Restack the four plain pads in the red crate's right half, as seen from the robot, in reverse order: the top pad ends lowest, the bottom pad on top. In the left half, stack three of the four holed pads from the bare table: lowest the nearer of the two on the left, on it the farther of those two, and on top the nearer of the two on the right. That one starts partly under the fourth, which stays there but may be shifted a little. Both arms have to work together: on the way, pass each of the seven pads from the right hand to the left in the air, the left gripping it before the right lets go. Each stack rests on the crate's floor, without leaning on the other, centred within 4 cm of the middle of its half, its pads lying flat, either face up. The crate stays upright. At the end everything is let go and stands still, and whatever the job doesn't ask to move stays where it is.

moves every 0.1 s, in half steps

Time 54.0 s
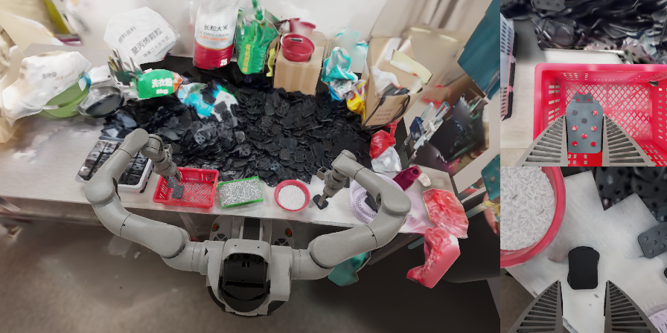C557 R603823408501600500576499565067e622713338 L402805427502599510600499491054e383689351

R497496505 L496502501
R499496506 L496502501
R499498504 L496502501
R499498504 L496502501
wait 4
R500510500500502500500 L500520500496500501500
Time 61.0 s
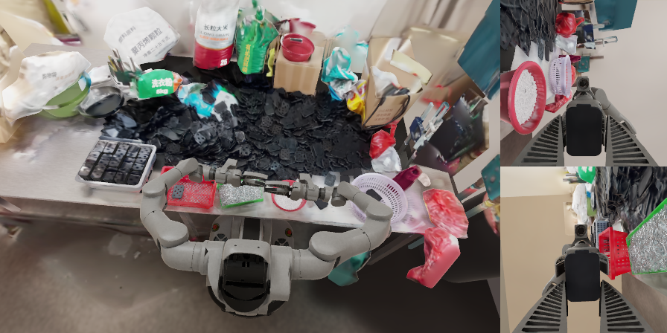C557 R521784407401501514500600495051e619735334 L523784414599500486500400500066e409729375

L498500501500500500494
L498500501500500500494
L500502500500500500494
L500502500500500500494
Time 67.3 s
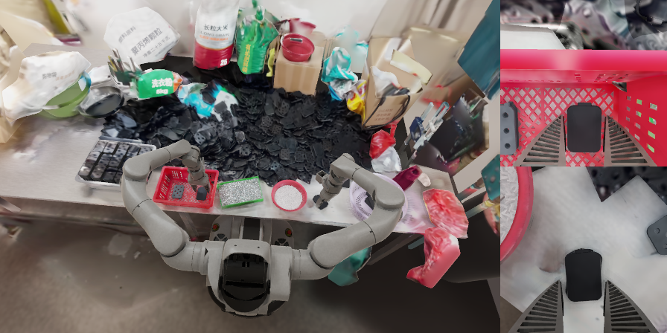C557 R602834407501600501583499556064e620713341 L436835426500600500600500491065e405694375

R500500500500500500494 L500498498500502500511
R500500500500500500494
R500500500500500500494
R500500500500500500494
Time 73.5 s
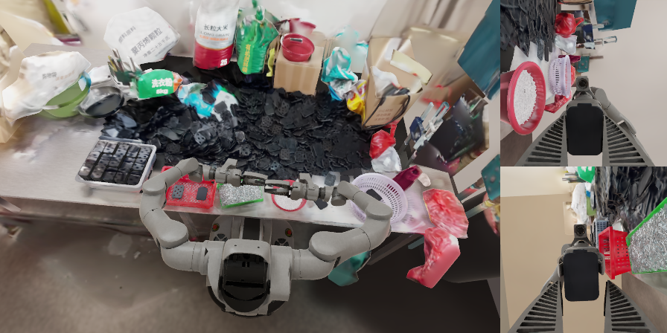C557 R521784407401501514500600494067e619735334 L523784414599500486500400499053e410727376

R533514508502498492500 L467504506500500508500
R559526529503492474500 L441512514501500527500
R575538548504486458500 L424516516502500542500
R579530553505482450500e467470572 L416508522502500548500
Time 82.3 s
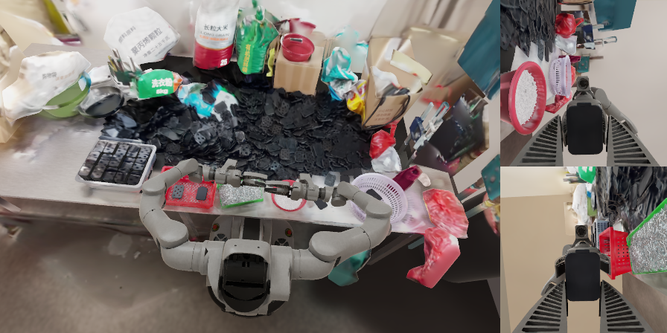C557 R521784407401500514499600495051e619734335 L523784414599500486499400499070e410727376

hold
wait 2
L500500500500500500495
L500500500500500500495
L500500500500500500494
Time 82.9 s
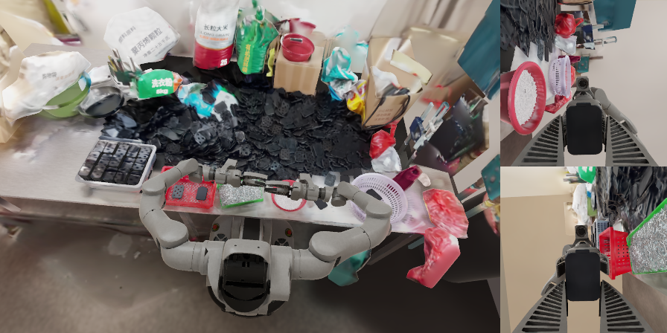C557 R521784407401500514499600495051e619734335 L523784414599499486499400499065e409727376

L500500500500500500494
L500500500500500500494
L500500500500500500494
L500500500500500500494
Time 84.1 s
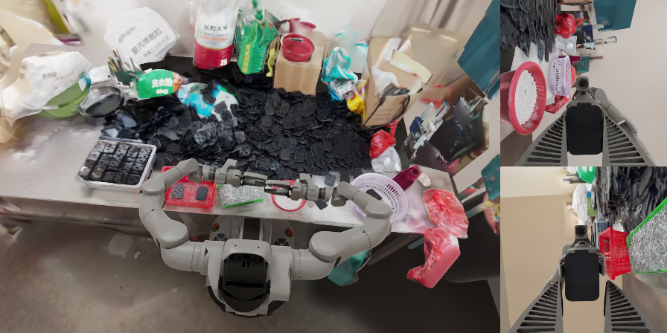C557 R521784407401500514500600495067e619734335 L523784414599500486499400499053e409727376

hold
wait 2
R518504502499500496500 L485500502499502506500
R536508505500498492500 L469502507499502510500
R570524518503492474500 L441510514501500527500
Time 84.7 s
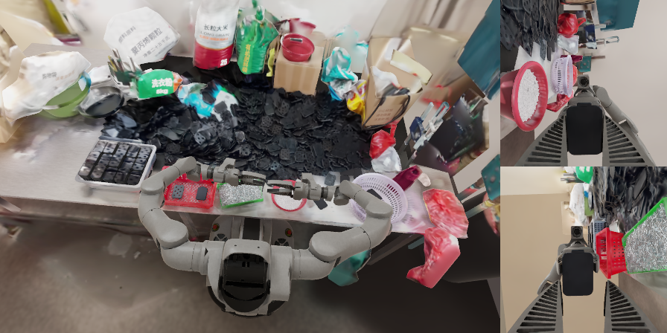C557 R526786408401506512506600495067e619733336 L519785414599505486505400500053e408724375

R592536527503486457500 L421520517502500542500
R594532534503482449500e483470549 L412512521504500550500
R587528530504480445500e480464553 L410516523505500555500
R589528516504482443500 L401514522509500556500
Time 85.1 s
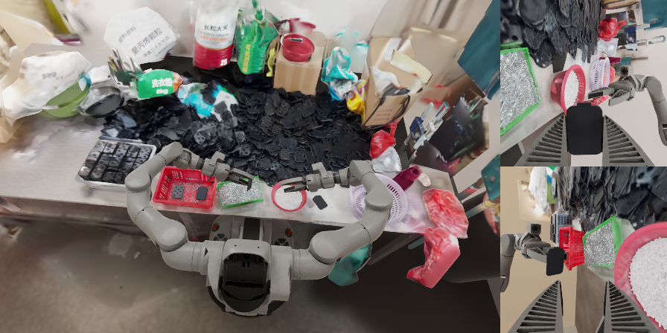C557 R543794412407538501538593500067e616727344 L504790417592536486537407499053e400711373

R592522513506482442500 L398516522510500556500
R607518502510484443500 L393512522512500557500
R617518493514484444500 L391512524513500555500
R631524486518486447500 L388510525513500555500e487442478
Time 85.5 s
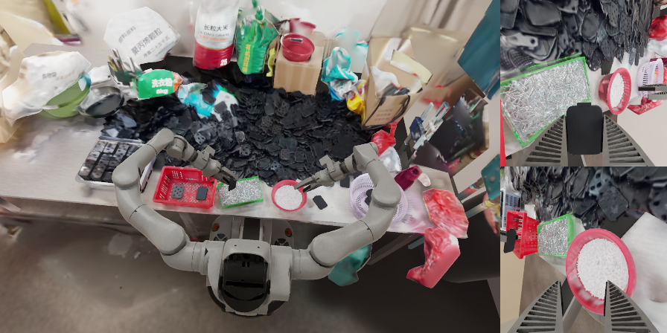C557 R569802412435576495575564515067e618716345 L479797421565575490575434494053e396695368

R632526482519486451500 L389510523513500555500
R629538481519484451500 L388514519515498555500
R622548483519480449500 L387512521517498556500
R590556486515478448500 L396508521518498550500
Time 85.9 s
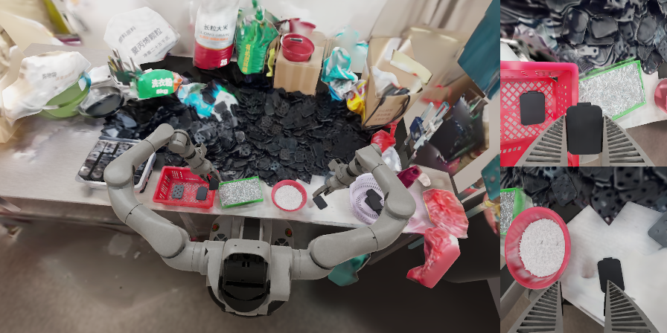C557 R595812409469595501590529533067e623712337 L454803423530595498595470490053e394686365

R562558491508478451500 L402510519517498546500
R532554489502482459500 L418510512516496535500
R511554488498484467500 L434508510513498528500
R499546487495488478500 L450508508509498521500
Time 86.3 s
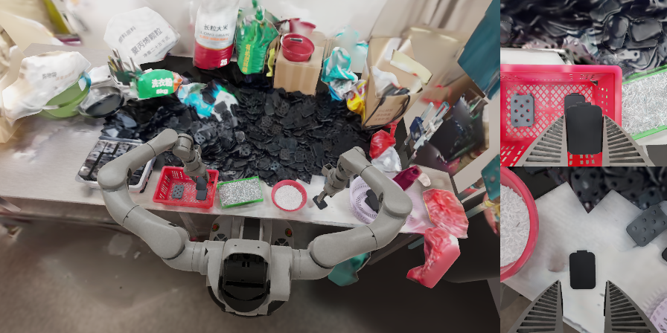C557 R602823409496600502590502544067e622713338 L439805425506600508599494491053e392683361

R495536488495492486500e488492524 L469504507507498514500
R498520493498496493500e495488513 L482502506504500507500e506482500
R500494515 L491498504e508482500
R502496507 L499488514
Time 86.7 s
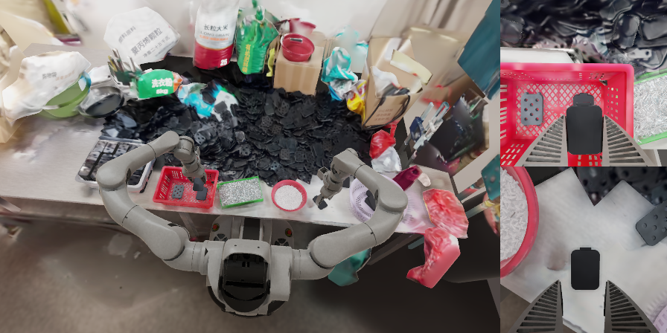C557 R601826407501600500588500547067e621713341 L435806424502600509600499491053e392682361

R503498503 L499494510
L499498506
L497498505
L497498503
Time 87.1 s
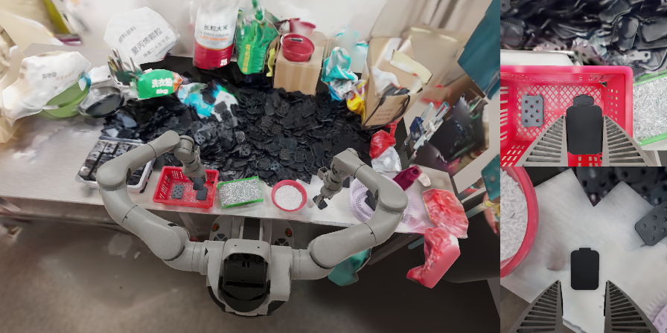C557 R601826407501600500588499547067e621713341 L436806425502600510600499491053e392681361

hold
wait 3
R500512498 L500520500496500501500
R502522499 L500538500491500502500
R503538495 L497574495487500503500
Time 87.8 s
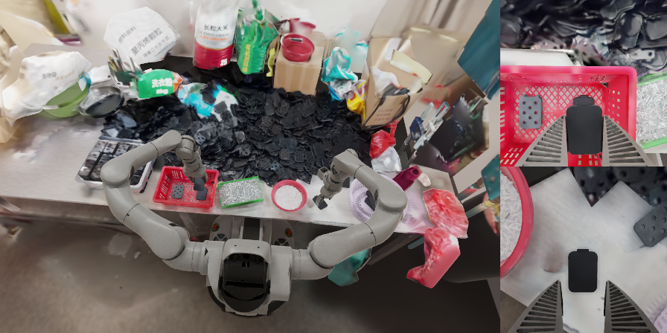C557 R602829408501600501588499547067e621713341 L436811426501600507600500491053e396683365

R501546494 L498600493483500502500
R500540494 L500602492487500501500e545544551
R500528494e496496507 L500592492494502500500
R501518496e499488506 L499564496
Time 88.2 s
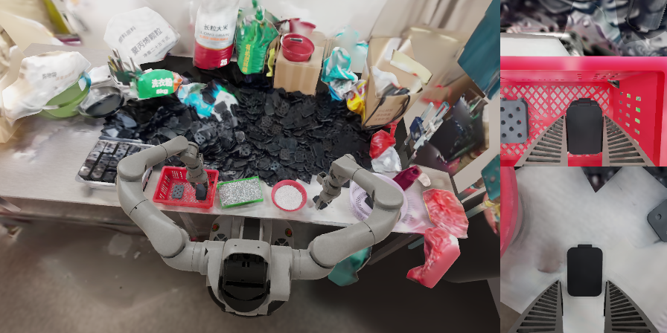C557 R602836406501600499588500547067e620715341 L435829425501600500600499490053e403690373

R497502512 L500544494
R498502508 L502522499
L502508500
hold
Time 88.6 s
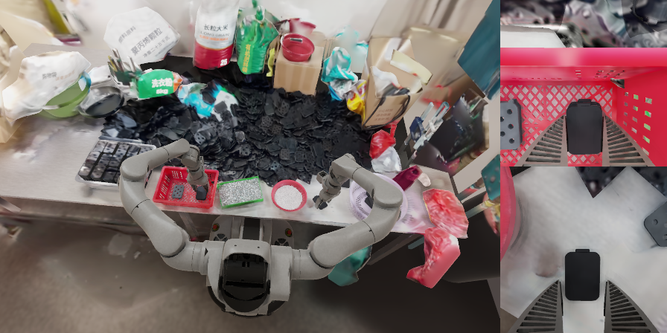C557 R602836407501600501588499547067e620714342 L435833425500600500600499490053e404693374

hold
hold
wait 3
R498500500500500500495 L500500498500500500519
R498500500500500500495 L500500498500500500519
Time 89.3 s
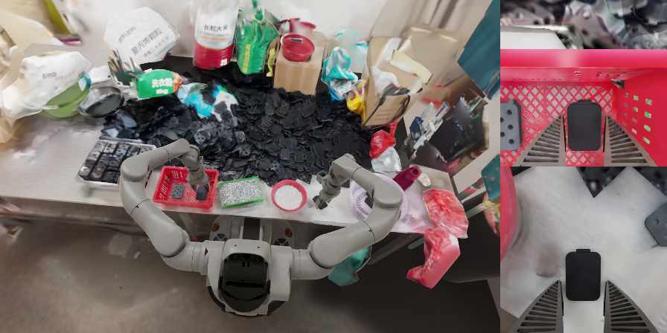C557 R602836407501600500588499547064e620714342 L435833425501600500600499491065e404693374

R500500500500500500494 L500500500500500500511
R500500500500500500494
R500500500500500500494
R500500500500500500494
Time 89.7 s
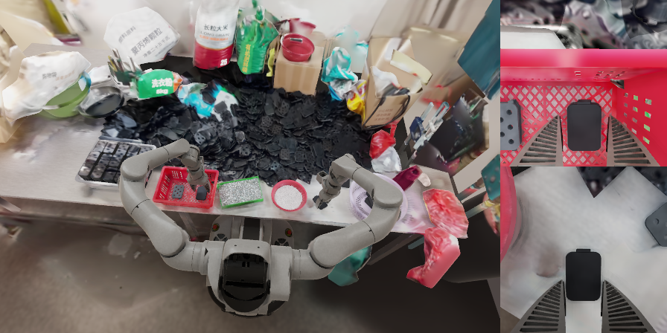C557 R602836407501600500588499547057e620714342 L435833425501600500600499491070e404693374

R500500500500500500495
R500494498500500500494
R500494498500500500494
R500496498500500500495
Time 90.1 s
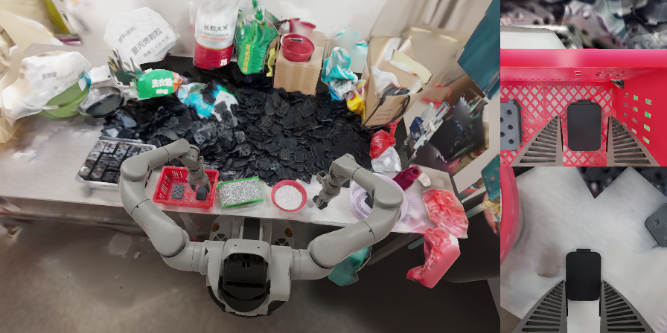C557 R602836407500600501588499547051e620714342 L435833425501600500600499491070e404693374

R502498499500500500495
R502496499500500500507
hold
hold
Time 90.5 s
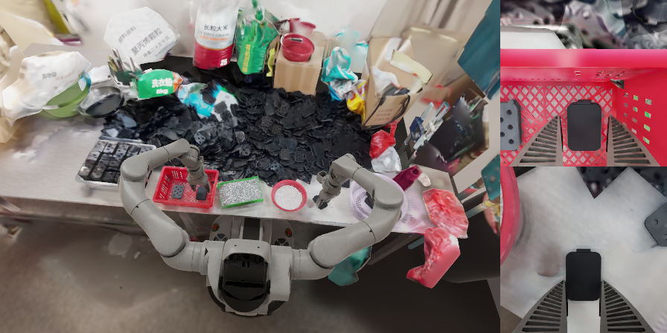C557 R602835407500600501588499547051e620713341 L435833425501600500600499491070e403692374

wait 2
R500480500 L500484500
R500462500 L500468500502500500500
R501424504500510516500 L502428499506500500500
R500394506500520531500 L502400499509500498500
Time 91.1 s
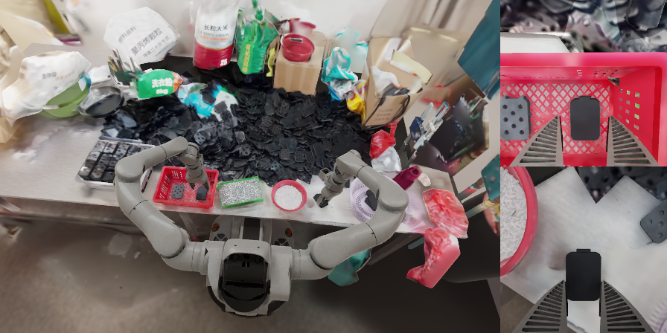C557 R601825406492600499590507544051e622711339 L435823425500600503600500490070e400688370

R479394511499528543500 L524390502508500484500
R447408507496530555500 L544396499507500473500
R412426505494524556500 L568426492501500457500
R387438504494518554500 L586456487496502443500
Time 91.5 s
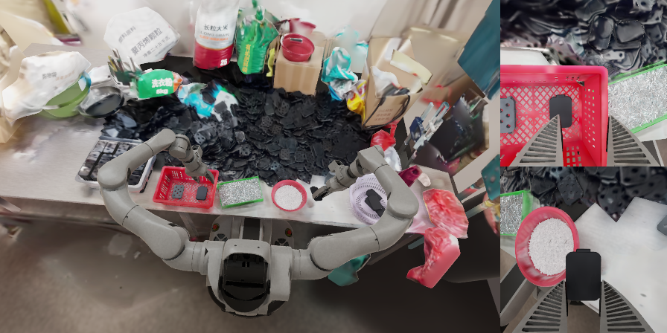C557 R586807406455590499586543526051e624709334 L448805425525597506596476489070e392684361

R369446504494514554500 L581476483492502442500
R368454500493512552500 L580480477490502444500
R370458498493514554500 L583480474490502444500
R370458498492514558500 L585478472488502443500e494558507
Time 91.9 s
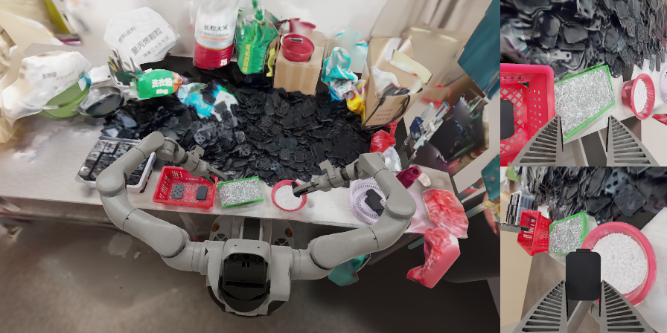C557 R557795405424565501564575516051e624713334 L467797422563578500577438488070e388691360

R378464500491516560500 L587478473485504445500
R383470499491518562500 L587488464485504445500
R383476499491516560500 L591484467487504445500
R378482494490514555500 L587480475488504443500
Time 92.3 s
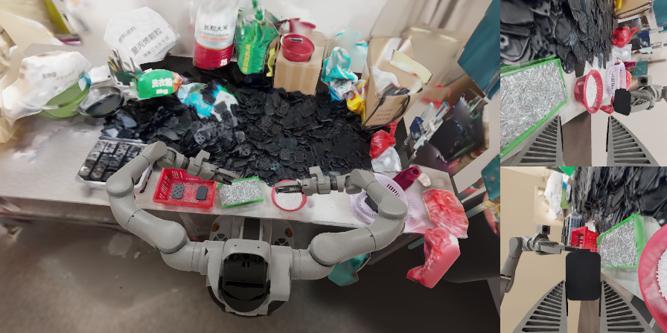C557 R532786406404526509526596505051e623723333 L486790418589545493545411492070e391703364

R391490491491510545500e486568499 L584480478488504443500
R409494491493508537500e484566500 L582482477488506443500
R439506487491506527500 L582484477490508450500
R457504491496504517500 L586486478490506456500e562590530
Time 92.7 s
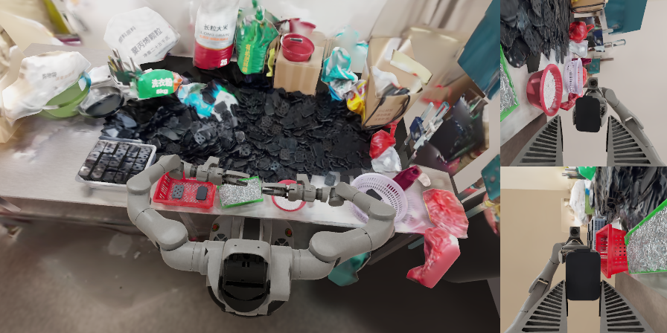C557 R517784405401505513505600500051e620732333 L501785415599511488511401497070e400717372

R477498502500502508500 L579494483494504476500e536566511
R491500502 L567514478494502492500
R499496506 L548510483
R500498506 L534500490
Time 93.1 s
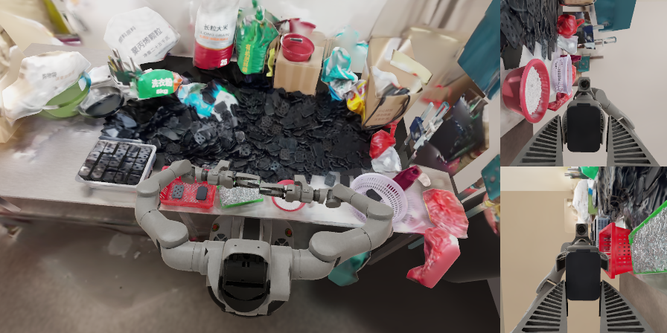C557 R514784404401501513501600499051e620734333 L514784412599500486500400500070e405726373

R500498506 L517496496
R499498506 L509496498
L504496499
L502496500
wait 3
L502498500500500500495
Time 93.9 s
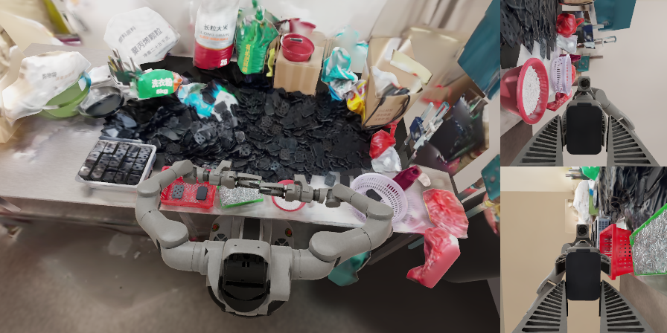C557 R514784405401501513501600500051e620734333 L516784412599500486500400500070e405726373

L502500500500500500495
L500500500500500500494
L500500500500500500494
L500500500500500500494
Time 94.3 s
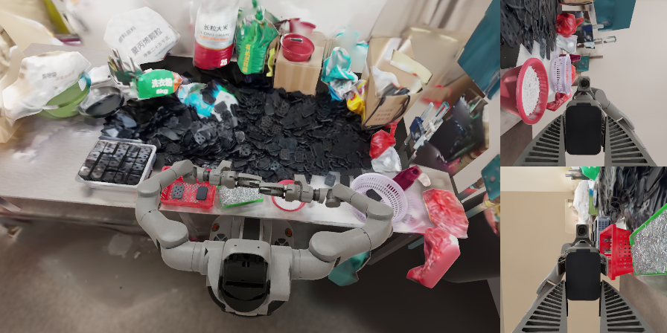C557 R514784405401501513501600500051e620734333 L516784411599499486499400500060e405726373

L500500500500500500494
L500500500500500500494
L500500500500500500494
L500500500500500500494
